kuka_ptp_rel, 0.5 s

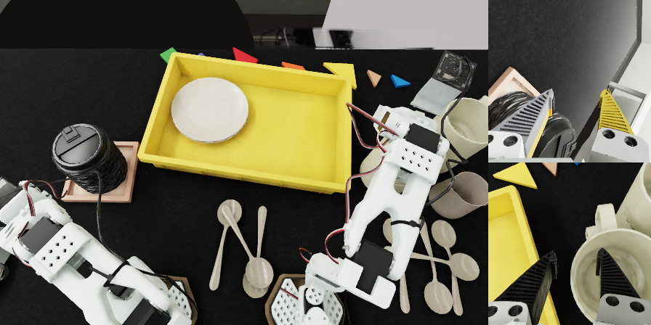R joints 28 -10 3 54 -88, 239 -258 159, 62 -32 -72, -48 -88 -2, 25. L joints -59 -50 48 42 3, 132 296 145, 47 63 -62, 37 50 78, 32. Camera -14 -1 559, 42 -3 -91, -1 -100 3

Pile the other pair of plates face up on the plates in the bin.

R: GRIP(23.7)
L: PTP_REL {A1 -24.94, A2 9.23, A3 34.43, A4 -50.66, A5 -0.20}
L: GRIP(31.6)
